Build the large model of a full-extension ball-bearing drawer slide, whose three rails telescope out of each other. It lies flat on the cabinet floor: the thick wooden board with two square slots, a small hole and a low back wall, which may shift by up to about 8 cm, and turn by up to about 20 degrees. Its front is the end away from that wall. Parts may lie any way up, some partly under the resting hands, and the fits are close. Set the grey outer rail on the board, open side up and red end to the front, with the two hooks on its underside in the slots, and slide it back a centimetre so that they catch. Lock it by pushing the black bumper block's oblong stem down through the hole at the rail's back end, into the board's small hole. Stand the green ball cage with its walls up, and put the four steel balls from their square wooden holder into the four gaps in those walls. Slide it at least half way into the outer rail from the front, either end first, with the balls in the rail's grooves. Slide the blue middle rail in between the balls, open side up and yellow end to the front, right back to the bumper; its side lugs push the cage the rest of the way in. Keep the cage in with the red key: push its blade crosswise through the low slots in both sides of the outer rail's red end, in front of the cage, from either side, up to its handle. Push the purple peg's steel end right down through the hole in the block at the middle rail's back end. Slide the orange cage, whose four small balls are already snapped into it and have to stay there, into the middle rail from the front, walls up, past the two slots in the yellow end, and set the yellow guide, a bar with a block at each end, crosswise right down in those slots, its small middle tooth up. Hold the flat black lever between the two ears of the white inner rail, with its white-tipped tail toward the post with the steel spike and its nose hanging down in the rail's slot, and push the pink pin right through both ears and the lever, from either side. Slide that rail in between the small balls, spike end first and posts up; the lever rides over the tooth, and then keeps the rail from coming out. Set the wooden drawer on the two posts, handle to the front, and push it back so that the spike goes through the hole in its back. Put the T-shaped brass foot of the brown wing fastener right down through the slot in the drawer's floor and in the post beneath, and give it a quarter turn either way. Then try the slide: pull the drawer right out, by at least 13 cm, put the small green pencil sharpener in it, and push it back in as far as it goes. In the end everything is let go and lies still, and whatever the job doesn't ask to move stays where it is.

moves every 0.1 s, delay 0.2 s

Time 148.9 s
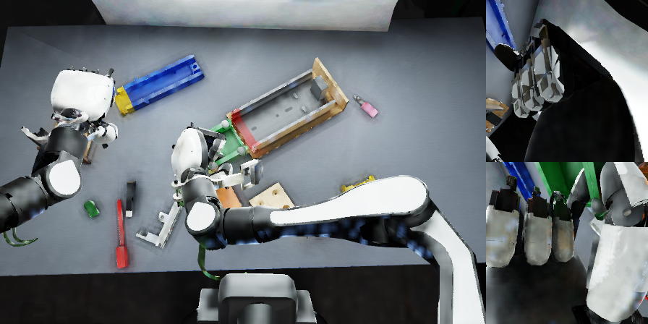C573 R486706312515599508551499414009 L432685331546587519501478597033

R503501502
hold
hold
hold
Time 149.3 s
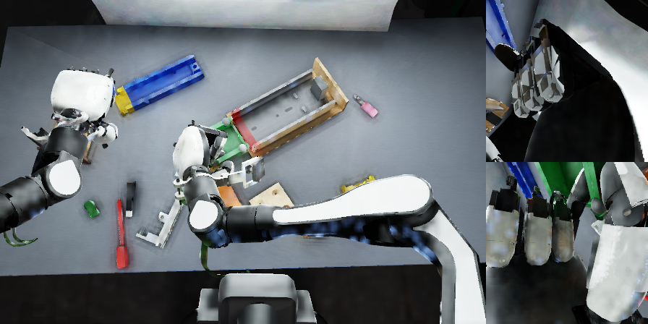C573 R487705313515598508552499414009 L432685331546587519501478597033

R500501499501500500495
R500502499
R503502500
R505501501
R506500504
R508500505
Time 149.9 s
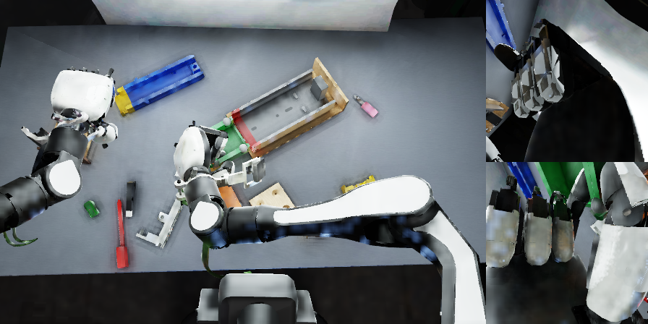C573 R488706313515598509552500415009 L432685331546587519501478597033

R509500505
R509500505
R512500507
R515500509
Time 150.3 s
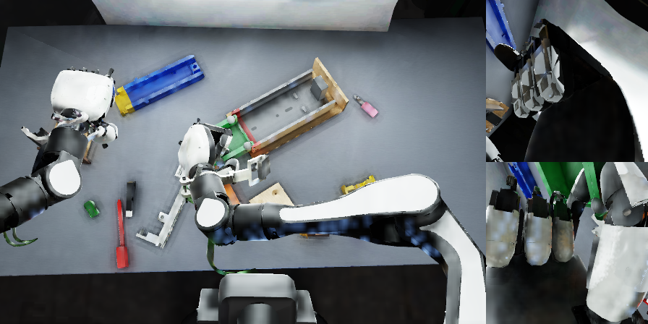C573 R490706314515598509552500415009 L432685331546587519501478597033

R517501510
R516500509
R513500507
R508500504
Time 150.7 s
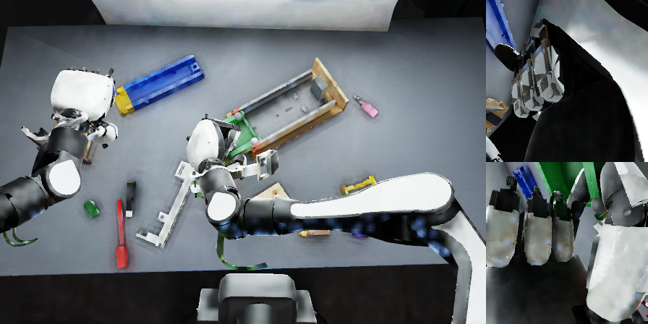C573 R494706317515598509552500415009 L432685331546587519501478597033

R508500504
R508500504
R509500505
R510500506
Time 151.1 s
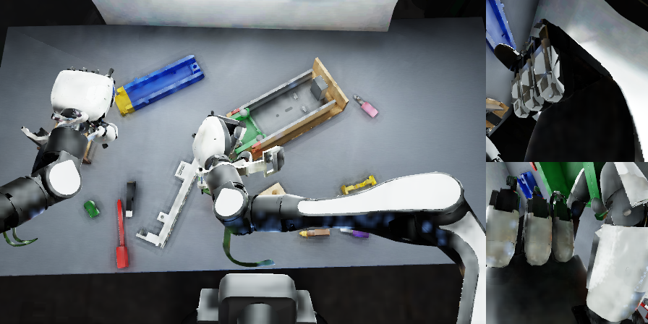C573 R497706318515598509552500415009 L432685331546587519501478597033

R508500504
R505500503
R503500501
R502500501
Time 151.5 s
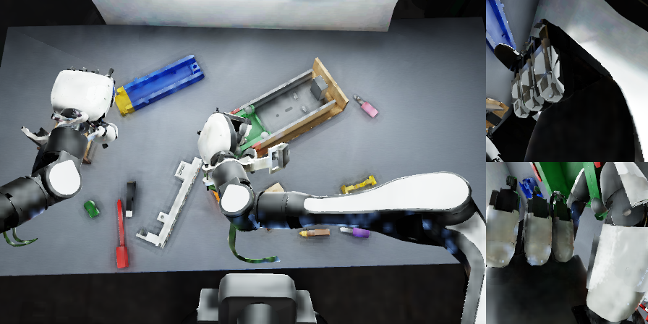C573 R499706320515598509552500415009 L432685331546587519501478597033

R502500501
R502500501
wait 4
R501500500500500499526 L501508510498494498516
R501500500500500499526 L501516520495488497516
R501489500500500500518 L505521526494485495524
R498479497499500501512 L510522527494485494520
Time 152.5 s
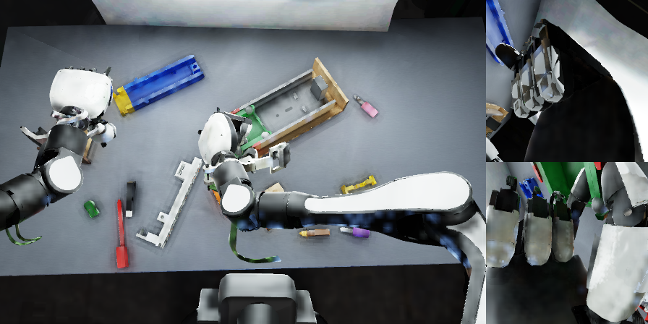C573 R500705320516598510552500415014 L430687333544588520496480598038

R497468498499500501508 L511522527494486494525
R496465498499500501506 L510522526494486495520
R497476498499500501506 L508515517496491496514
R496481497499500501505 L509514515497492496518
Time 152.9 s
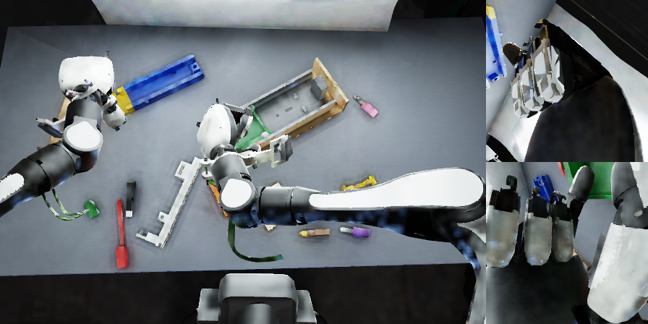C573 R500695321517598512552501415023 L430694343544587522475489596058

R497482496499500500505 L505513515496492498515
R496482496499500501505 L504513516496491498512
R495487497499499501505 L506509512498494498508
R497496496498499501505 L506510508498496498508
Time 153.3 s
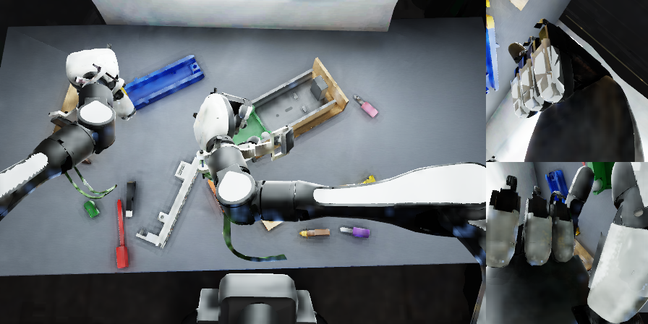C573 R500686322517598513551503414023 L430699349544587523463495593072

R498501496498499501505 L504511506498497499507
R498503496498499500505 L503510506499497499506
R497503496498499500505 L503508505499498499505
R497504496498500500505 L503508503499498499500
